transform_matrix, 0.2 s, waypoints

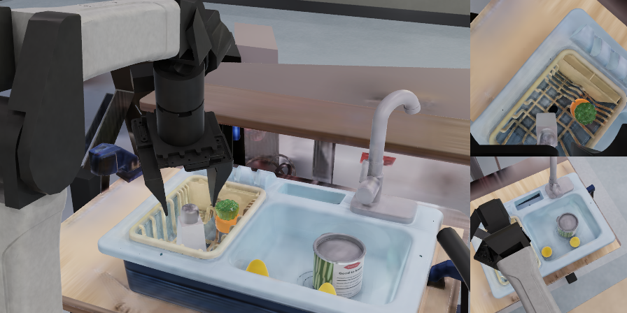R 349 20 123, 31 19 -93, 64 -77 6, 59. Camera -241 -310 520, 82 37 -44, 41 -91 0
matrix: 0.703 0.641 0.310 0.349 0.614 -0.766 0.191 0.020 0.359 0.056 -0.932 0.123; gripper: 0.059

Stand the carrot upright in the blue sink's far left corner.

matrix: 0.547 0.758 0.356 0.360 0.735 -0.638 0.229 0.012 0.400 0.137 -0.906 0.155; gripper: 0.044
